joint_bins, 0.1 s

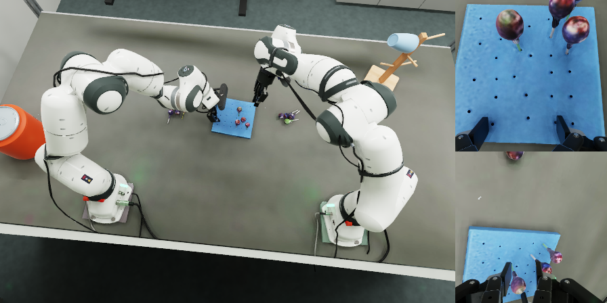R joints 50 39 -24 -90 41 101 95, 455 -97 116, -47 22 -85, -88 -19 44, 34. L joints -25 32 -20 -123 -26 166 76, 429 73 18, -1 -37 -93, -100 5 0, 85. Camera -200 -5 1206, 34 2 -94, 9 -100 2

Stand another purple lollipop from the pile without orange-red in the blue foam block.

138 130 120 127 113 129 147 98 128 128 128 128 128 128 128 241
